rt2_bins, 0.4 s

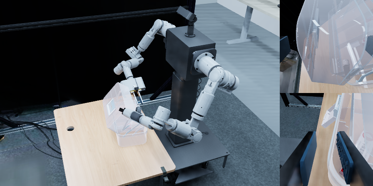R 332 -10 120, -5 86 -51, 100 8 3, 24. L 493 240 258, 17 -91 -38, -78 11 -61, 93. Camera 869 1474 1279, -28 -78 -56, -94 34 0

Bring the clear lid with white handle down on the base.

0 120 123 136 131 131 134 193 116 133 121 117 112 122 1
